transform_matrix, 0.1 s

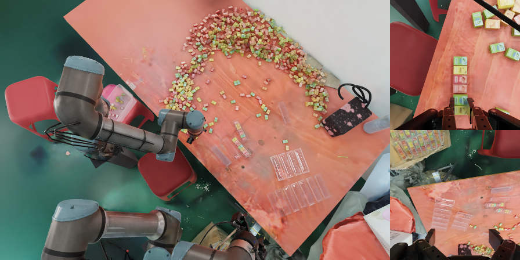R 377 -368 421, 47 0 -88, 1 100 1, 88. L 443 75 28, 0 0 -100, 89 45 0, 23. Camera 284 -157 1329, 13 19 -97, 83 -56 0
right matrix: -0.883 0.008 0.469 0.377 0.010 1.000 0.001 -0.368 -0.469 0.005 -0.883 0.421; gripper: 0.088
left matrix: -0.451 0.892 -0.001 0.443 0.892 0.451 0.001 0.075 0.002 0.000 -1.000 0.028; gripper: 0.023

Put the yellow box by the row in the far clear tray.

left matrix: -0.369 0.929 -0.001 0.466 0.929 0.369 0.001 0.037 0.001 0.000 -1.000 0.047; gripper: 0.000
